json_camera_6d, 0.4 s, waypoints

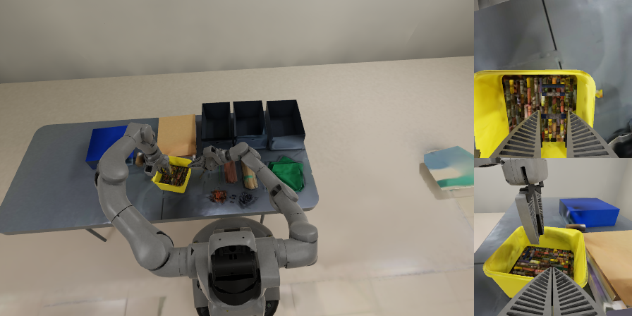R -261 46 1422, -89 24 39, 2 -83 55, 0. L -394 79 1408, 3 47 88, -98 -15 11, 37. Camera 1325, -1 -56 -83
{"right": {"position": [-0.261, 0.046, 1.422], "rotation": [-0.458, -0.498, -0.736, 0.017, -0.833, 0.553], "gripper": 0.000}, "left": {"position": [-0.394, 0.079, 1.408], "rotation": [-0.189, 0.869, -0.458, -0.982, -0.153, 0.114], "gripper": 0.037}}

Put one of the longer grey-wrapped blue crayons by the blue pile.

{"right": {"position": [-0.261, 0.046, 1.422], "rotation": [-0.459, -0.498, -0.736, 0.017, -0.833, 0.553], "gripper": 0.000}, "left": {"position": [-0.393, 0.062, 1.385], "rotation": [-0.184, 0.870, -0.457, -0.982, -0.148, 0.114], "gripper": 0.031}}
